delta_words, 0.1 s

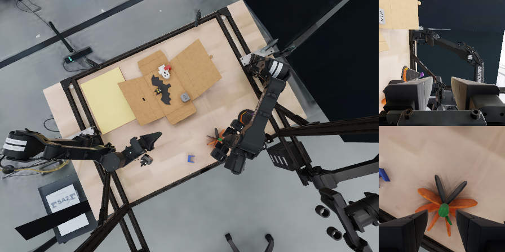R 140 750 6, -24 97 8, 58 8 81, 35. L -129 665 26, 82 0 57, 0 -100 0, 28. Camera 871, -1 100 9, 100 1 0

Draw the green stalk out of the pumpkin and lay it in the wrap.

R right 6 up 1 near 2 ccw 2 tipleft 1 open 1 L right 0 close 1
